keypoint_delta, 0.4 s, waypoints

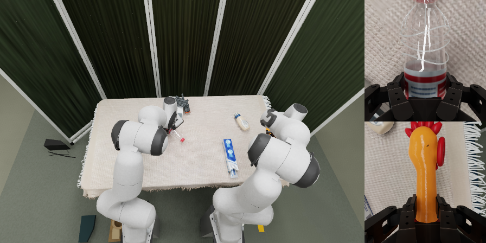R 590 1077 572, -1 100 0, 99 1 -15, 27. L -50 1208 714, 0 100 0, -70 0 -71, 59. Camera 1245, 2 84 54, 100 -3 0

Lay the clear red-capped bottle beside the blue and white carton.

R500500500526500496473500505 L518422488527500528474500469
